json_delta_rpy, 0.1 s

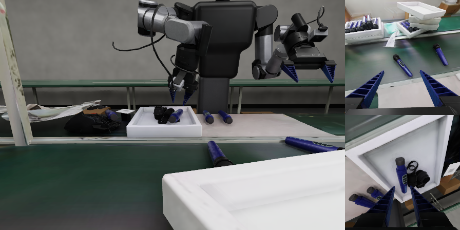R 308 -227 115, -27 -17 -95, -28 -93 25, 45. L 438 228 219, 79 -10 -60, -12 -99 1, 103. Camera 1073 -229 262, -97 -3 -26, -3 100 0

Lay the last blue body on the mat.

{"right": {"position": {"x": 0.5, "y": -0.5, "z": -2.6}, "rotation": {"roll": 0.1, "pitch": 0.0, "yaw": 1.6}}}
